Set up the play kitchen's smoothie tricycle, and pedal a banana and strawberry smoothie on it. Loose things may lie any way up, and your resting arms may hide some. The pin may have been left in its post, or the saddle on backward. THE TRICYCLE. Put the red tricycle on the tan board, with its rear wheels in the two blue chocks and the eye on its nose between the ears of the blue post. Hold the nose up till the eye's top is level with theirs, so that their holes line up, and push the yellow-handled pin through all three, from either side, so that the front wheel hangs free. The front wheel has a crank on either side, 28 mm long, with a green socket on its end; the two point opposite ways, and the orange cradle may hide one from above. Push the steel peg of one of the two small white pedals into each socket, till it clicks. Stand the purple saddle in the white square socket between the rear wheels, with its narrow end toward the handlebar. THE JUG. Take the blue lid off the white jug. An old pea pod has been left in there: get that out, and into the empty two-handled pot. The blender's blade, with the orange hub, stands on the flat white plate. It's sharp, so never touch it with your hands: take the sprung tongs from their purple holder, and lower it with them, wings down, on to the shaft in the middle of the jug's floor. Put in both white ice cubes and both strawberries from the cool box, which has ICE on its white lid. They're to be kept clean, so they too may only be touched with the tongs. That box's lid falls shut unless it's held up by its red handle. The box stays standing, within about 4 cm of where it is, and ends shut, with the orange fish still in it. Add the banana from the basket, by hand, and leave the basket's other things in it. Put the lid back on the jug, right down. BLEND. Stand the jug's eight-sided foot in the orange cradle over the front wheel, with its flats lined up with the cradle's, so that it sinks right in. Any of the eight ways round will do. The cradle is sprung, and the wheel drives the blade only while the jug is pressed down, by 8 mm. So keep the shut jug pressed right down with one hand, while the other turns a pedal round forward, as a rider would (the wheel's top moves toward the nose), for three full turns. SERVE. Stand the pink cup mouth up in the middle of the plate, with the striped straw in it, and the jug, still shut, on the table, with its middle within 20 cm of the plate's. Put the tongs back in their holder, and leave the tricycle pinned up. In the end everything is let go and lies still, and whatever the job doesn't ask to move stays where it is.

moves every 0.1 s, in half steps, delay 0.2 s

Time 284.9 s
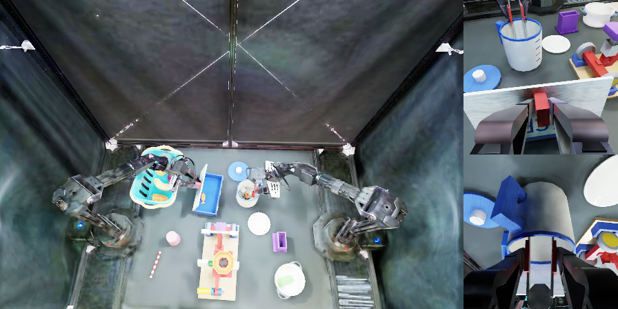C564 R530778349447585496507500400035 L473777351581554478527499596015

R480410497505498504500 L521506496509498527500
R484408490505498504500 L525506496511500526500
R487404489505500504500 L527506495512500528500
R488412486503498505500 L525508496511500526500
R507438465503498505500 L523512497510500524500
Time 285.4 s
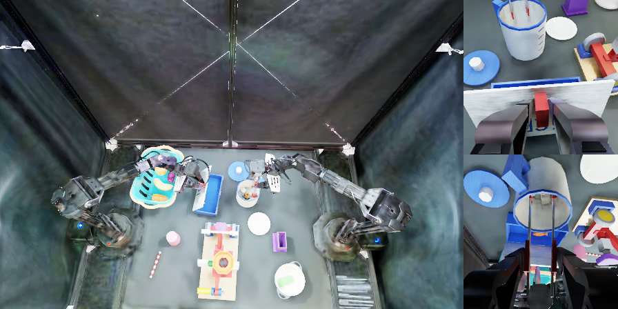C564 R527762349447585497506500400035 L477778350570570483523501597014

R523462445503502505500 L524514499512500523500
R535472428503502505500 L525516496510500524500
R527486443 L521512498511502517500
R528496445502500504495 L521512498509502518500
R534504440501504502505 L523514497510502520500
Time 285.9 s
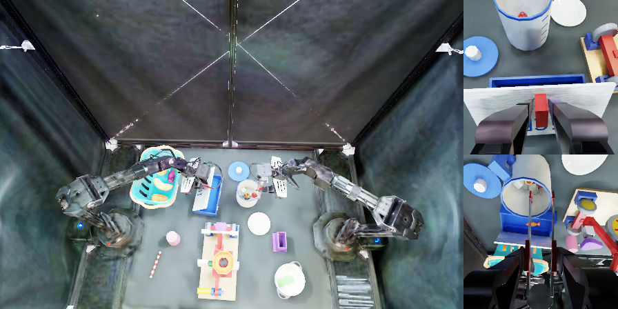C564 R531753340446584498506501400035 L480781350556582487520501598014

R539506428 L526514498512502523500
R528504445 L523512497510502515500
R527508448501500502500 L522512500510502515500
R531512443 L521514498512502519500
R538514431499502503500 L524516499512500523500
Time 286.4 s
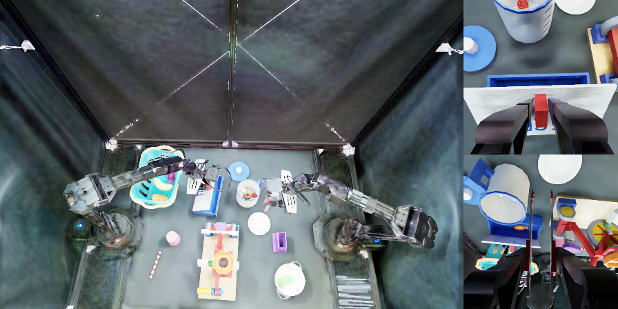C564 R539754327445584499504502400033 L483783349545589491518501598014

R526510446 L521512498511502517500
R528516449 L520514499511502517500
R532520445501502502500 L520516499512502519500
R537522431 L522516500513502520500
R525518449 L520514499510502515500
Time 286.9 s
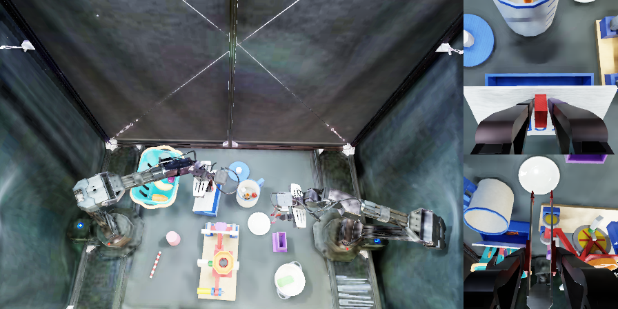C564 R546757316444583500501501400033 L485785349531595495516500599014

R522522455503500501500 L518512500507504514500
R523528461 L518512500508504516500
R522528455 L518512500508504516500
R518524461 L516512501509504513500
R514520470501500502500 L516508501509504509500
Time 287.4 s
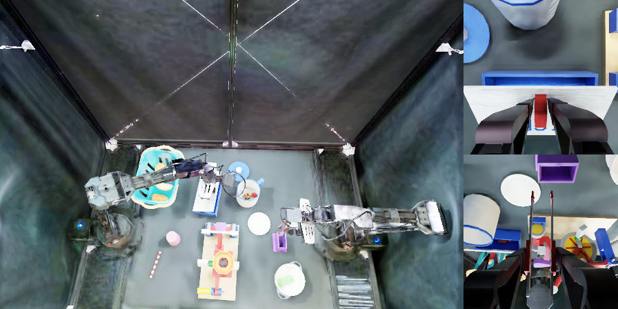C564 R553762304444583501499500400033 L487788348518598498515499599014

R510512479 L515508499507504505500
R503508489 L517510498509504513500
R498502496 L518514500510504520500
R495502498 L518514500511504521500
R495500498 L517514502508504520500
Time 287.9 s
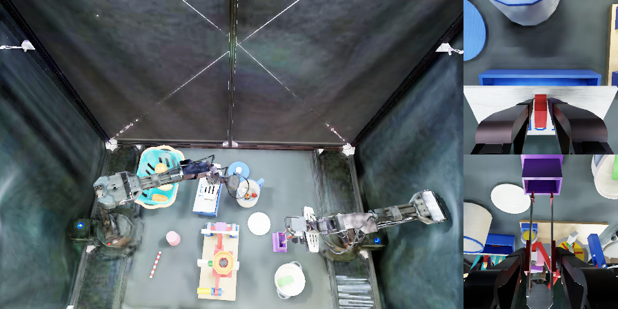C564 R556765299443582501499500400033 L488790348508600500515499599014

R495500498 L516516501508504520500
R495500498 L516516501510504520500
R496502497 L513514500508504516500
R495500498 L513508500508504507500
R496502497 L512504501508504503500
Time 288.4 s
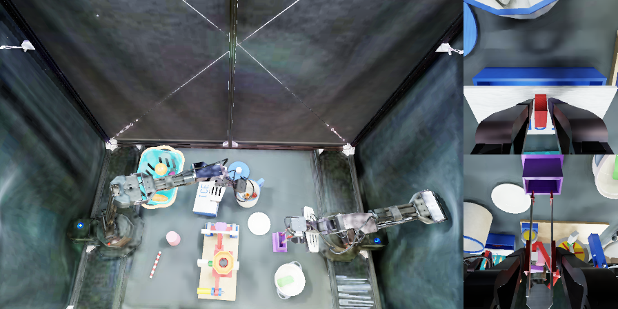C564 R556765299443582501499500400033 L489793348491600502515500599014

R496502497 L510504502507504501500
R496500497 L510502502506504499500
R495500498 L512502501506504499500
R495500498 L512502501506504499500
R496500497 L512502501506504499500
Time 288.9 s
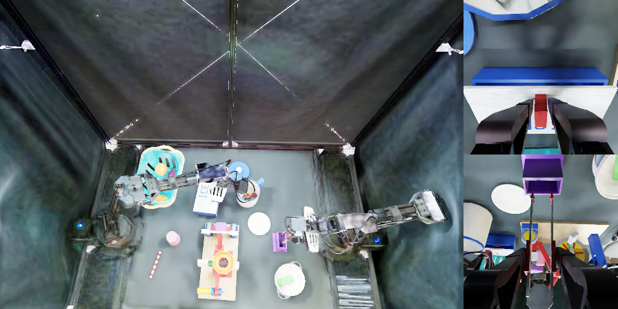C564 R556765299443582501499500400033 L489794348488599502516500599014

R496500497 L512500501507504496500
R496500497 L512502501507506496500
R496500497 L512502501507504496500
R496500497 L512500501507504496500
R496498497 L512502501507504496500
R496500497 L512502501507504496500
R496500497 L510502502505504497500
R493508495504496498500 L512506501507504501500
R490516494504494495500 L513514500506504503500
R493540495503496496500 L514516502507504505500
R495556496 L514516502508504507500
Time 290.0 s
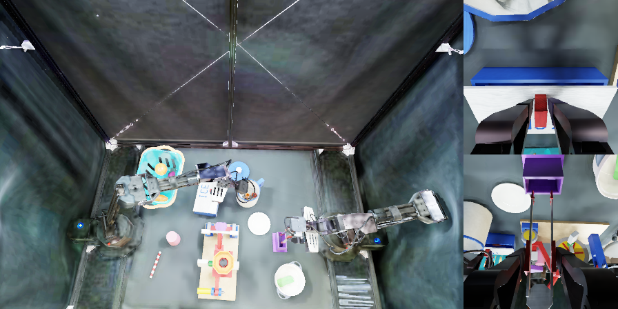C564 R556765299443582501499501400033 L489794348486599502516500599014

R498564496 L514516502508504507500
R498556496 L514516502507504505500
R496546497 L513512502508506503500
R496538497 L513508500507504501500
R497532499 L512506501508504498500
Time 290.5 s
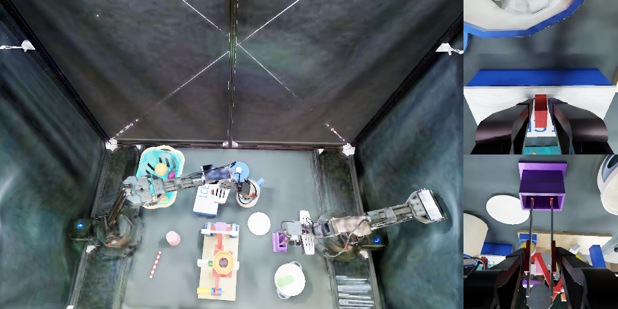C564 R555776298444583501500502400033 L490797348480598503516500599014

R499526498 L512504501508504498500
R499522498 L512504501508504498500
R499522498 L512504501507504496500
R499522498 L513504502507504496500
R498518496 L513504502507504496500
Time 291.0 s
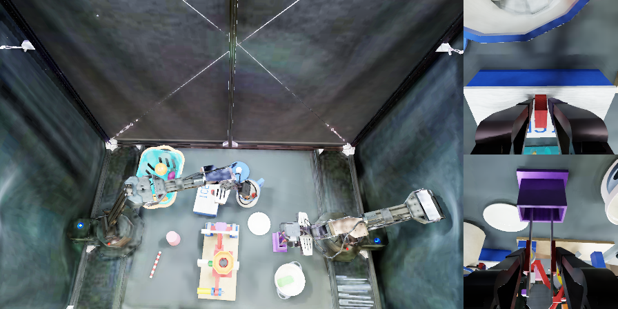C564 R555782298444583501500502400033 L490797348479598503516500599014

R498510496 L512504501505504497500
R499506498 L513504502507504496500
R497502499 L510504502505504497500
R500500500498500501500 L513504502505504497500
R498498501498500501515 L512504501505504497526
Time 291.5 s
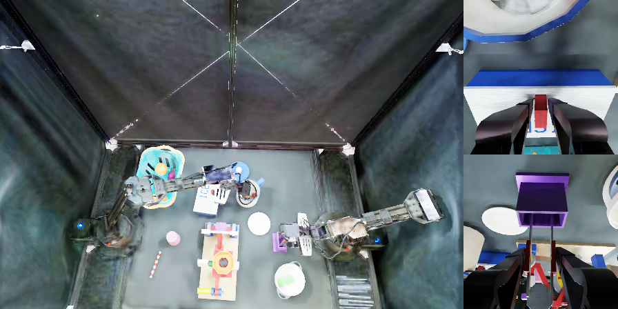C564 R555784298444583501500502400033 L490797348479598503516500599014

R498500501498500501516 L512504501505504497526
R499500503500500500510 L508504503506504499517
L506504508508502498500
L503506510506502499500
L505504509506504499500
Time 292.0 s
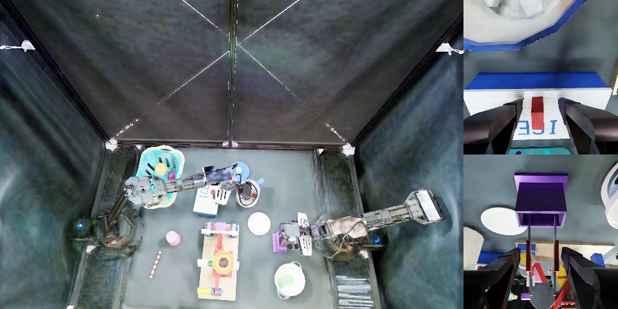C564 R555784298444583500500501400048 L491797347480598503516500599039

L503504510507504501500
L503504510506502499500
L501506511507502501500
L502506508507502501500
L501506511507502501500
L501506511507502501500
L503506510506502499500
L503504510506502499500
L502506508506504499500
L501506511507502501500
L503504510507502501500
L502506508507502501500
L501506511507502501500
L503506510506502499500
L501506511507502501500
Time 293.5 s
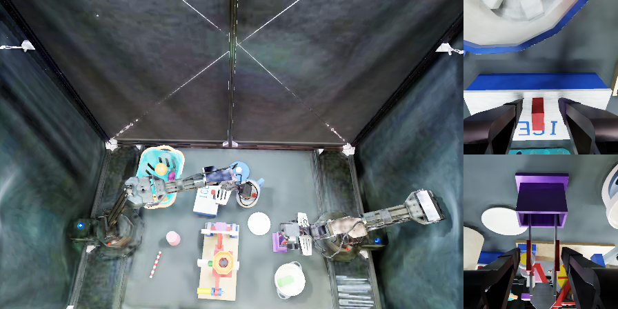C564 R555784299444583500500501400048 L491797347481598504517500599039

R522470500 L509460504503502501500
R543442500 L512416498
R554418499 L505400504504490500500
R556408496 L495400512510480497500
R529422521498506501500 L487422518514472497500
R503436548497516499500 L482442525516470496500
R486450568496524497500 L481458528516472496500
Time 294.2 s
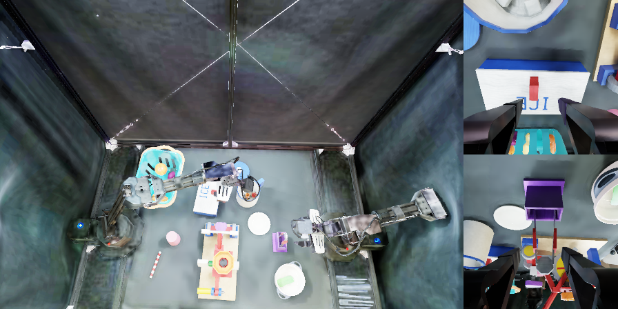C564 R565772299445584501501502400048 L492782345479598501509501600039

R480464574495526494500 L477464530516472496500
R476478571493524495500 L475468533516470496500
R475484574493524495500 L473476530515470499500
R472490576493522495500 L472480528515470499500
R472496576495522494500 L472482528516470501500
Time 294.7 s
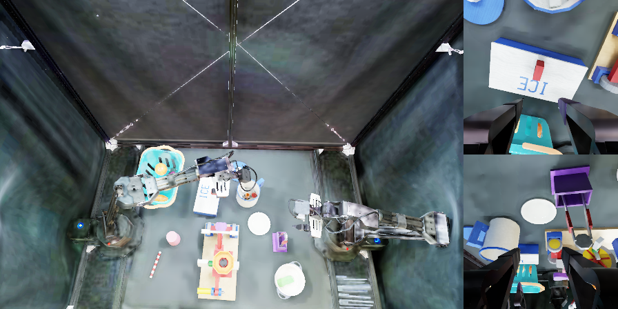C564 R563765314450586508485501401048 L488773347481598503488495599039

R472498576495522496500 L471484526516470501500
R472500576495522496500 L471486526515470499500
R471502578495524496500 L470488529515470499500
R471504578496522497500 L470490529515470499500
R471504578498522496500 L471492526516470501500
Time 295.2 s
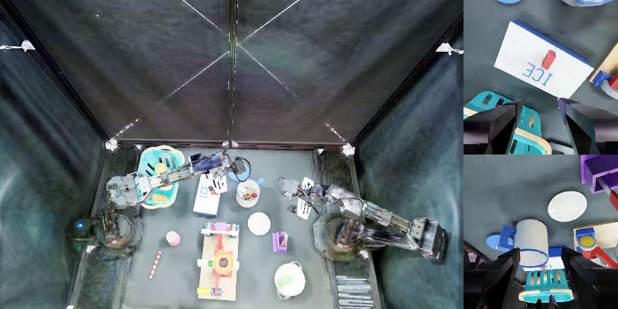C564 R558767331457589513468499405048 L484769350481598504466489593039

R471504578498522496500 L471492526516470501500
R471502578498522496500 L472494528516470501500
R472504580498522496500 L471496526516470501500
R472506580498524496500 L472496528516470501500
R473504579499524498500 L472496528515470499500
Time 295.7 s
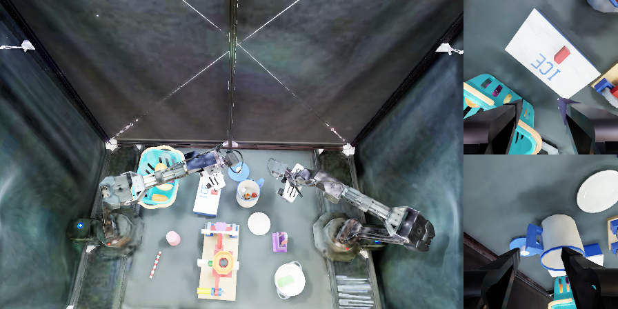C564 R553771348465592517453498412048 L479767352480598506446484583039

R473508577499522498500 L469498527516470501505
R473510579499522498500 L469500527516470501505
R475510578499522498500 L470502525516472501500
R474512576501520497500 L470502525516472501500
R473516575502520499500 L470502525516470501500
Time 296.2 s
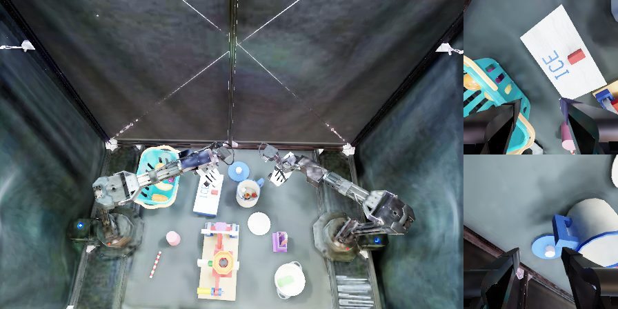C564 R548777364474595519438498421048 L474765354480598507429480568043

R474518572502520499500 L470504525516470501500
R475524569502520499500 L470504525516470501500
R477526568502518499500 L470506525516470501500
R480530565502516499500 L470506525515470503500
R484512542503512501500 L466504526517466502500
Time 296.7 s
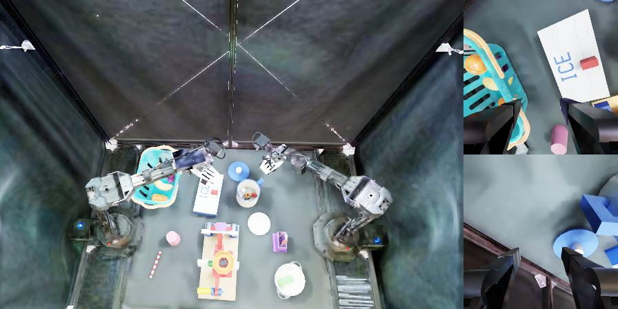C564 R544786379481596520427500431048 L470765355479597509416478549043

R490490523504506503500 L462506527517460502500
R492474511505502506500 L459506526519458502500
R493474508505502506500 L458508524519458502500
R491474505505502504500 L457508522519458502500
R494474505505502504500 L457510522519458502500
